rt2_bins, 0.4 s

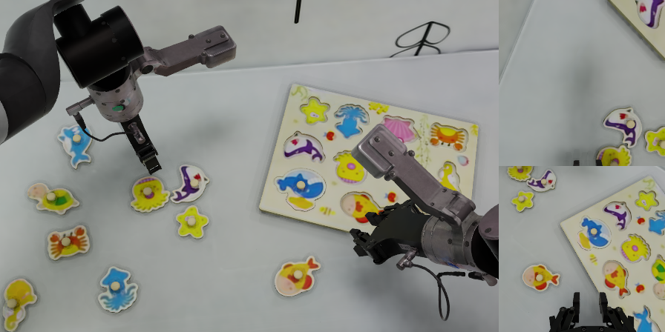R 391 -132 93, 39 41 -83, 72 -70 0, 25. L 523 176 53, 3 -4 -100, -85 -53 0, 21. Camera 115 21 847, 44 0 -90, 0 -100 0

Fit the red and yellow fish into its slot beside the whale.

0 121 142 121 117 137 152 170 139 165 127 131 129 106 180
